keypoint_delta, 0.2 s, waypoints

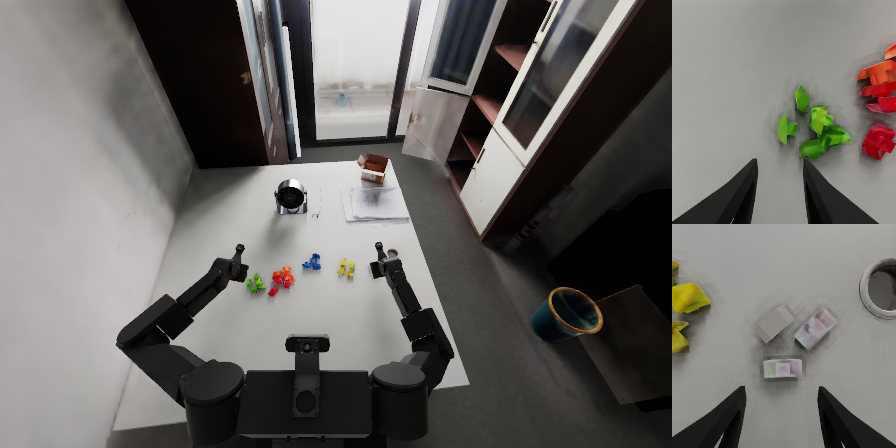R 197 1088 637, -11 90 42, 96 0 27, 50. L -378 1050 586, 6 94 34, 98 1 -19, 32. Camera 1158, 1 77 63, 100 -1 0

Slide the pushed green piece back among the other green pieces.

R500500500496500498505500501 L499500496508498499499500501
